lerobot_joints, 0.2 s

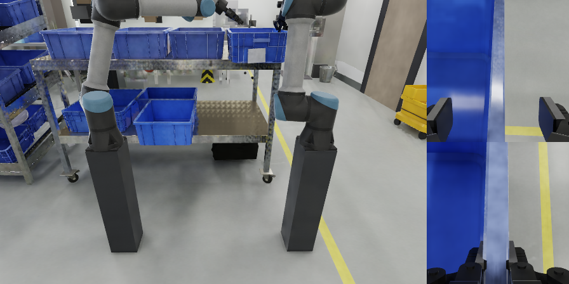R joints -189 -80 82 -126 -85 -8, 699 -438 648, 57 0 -82, 0 -100 0, 10. L joints -238 -71 72 -142 -115 19, 428 -155 716, 1 -82 -57, -100 -1 0, 60. Camera -1045 -3 758, 89 -1 -45, -1 -100 0
{"right_j1.pos": -189.5, "right_j2.pos": -80.4, "right_j3.pos": 82.0, "right_j4.pos": -125.9, "right_j5.pos": -84.5, "right_j6.pos": -7.7, "right_grip.pos": 12, "left_j1.pos": -238.5, "left_j2.pos": -71.0, "left_j3.pos": 72.2, "left_j4.pos": -141.7, "left_j5.pos": -115.0, "left_j6.pos": 19.0, "left_grip.pos": 70}

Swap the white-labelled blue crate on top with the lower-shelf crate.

{"right_j1.pos": -189.5, "right_j2.pos": -80.4, "right_j3.pos": 82.0, "right_j4.pos": -125.9, "right_j5.pos": -84.5, "right_j6.pos": -7.7, "right_grip.pos": 0, "left_j1.pos": -238.3, "left_j2.pos": -70.3, "left_j3.pos": 71.4, "left_j4.pos": -141.3, "left_j5.pos": -115.7, "left_j6.pos": 19.7, "left_grip.pos": 70}
